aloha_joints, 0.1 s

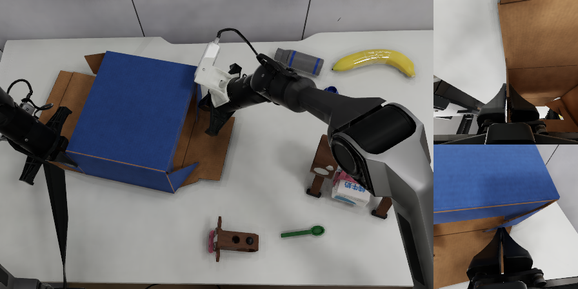R joints 30 136 -93 54 28 -86, 430 53 48, 23 61 -76, 95 -32 3, 0. L joints 18 111 -63 -22 61 -42, 293 325 68, -15 -37 -92, 95 -30 -3, 2. Camera -11 -21 851, 40 5 -92, 1 -100 -5
[0.308, 1.938, -1.095, -0.380, 1.060, -0.729, 0.02, 0.518, 2.369, -1.620, 0.949, 0.482, -1.502, 0.00]

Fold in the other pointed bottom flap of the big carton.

[0.309, 1.926, -1.093, -0.364, 1.026, -0.752, 0.00, 0.531, 2.320, -1.585, 0.825, 0.526, -1.384, 0.00]
